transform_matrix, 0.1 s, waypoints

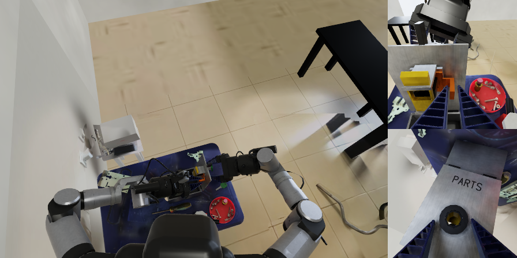R 415 -114 195, 6 82 -56, -90 -20 -38, 59. L 364 -79 195, 26 -90 -34, -96 -28 0, 17. Camera 73 -40 1272, 46 0 -89, 1 -100 1
right matrix: 0.425 -0.903 0.058 0.415 -0.531 -0.198 0.824 -0.114 -0.733 -0.381 -0.563 0.195; gripper: 0.059
left matrix: 0.097 -0.960 0.264 0.364 -0.324 -0.281 -0.904 -0.079 0.941 0.003 -0.338 0.195; gripper: 0.017

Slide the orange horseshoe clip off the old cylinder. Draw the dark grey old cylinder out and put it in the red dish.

right matrix: 0.419 -0.906 0.062 0.415 -0.538 -0.193 0.821 -0.112 -0.731 -0.377 -0.568 0.194; gripper: 0.018
left matrix: 0.096 -0.961 0.259 0.367 -0.325 -0.276 -0.905 -0.079 0.941 0.003 -0.339 0.196; gripper: 0.000
